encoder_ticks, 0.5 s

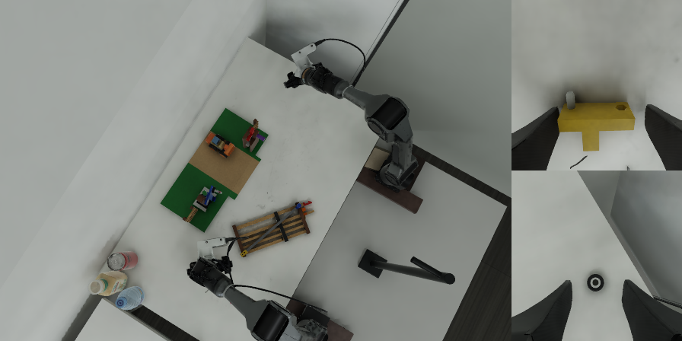R joints -14 115 -75 -15 25 27, 458 -440 54, 43 -25 -86, -50 -87 0, 44. L joints -3 115 -76 -3 56 49, 370 279 19, -2 -1 -100, -77 -64 2, 77. Camera 291 131 1440, 8 -14 -99, -86 -50 0
1889,3359,1196,1872,2335,2357,44,2016,3359,1188,2012,2685,2605,77

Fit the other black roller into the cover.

1889,3359,1196,1872,2335,2357,44,2049,3278,1200,1946,2701,2497,78
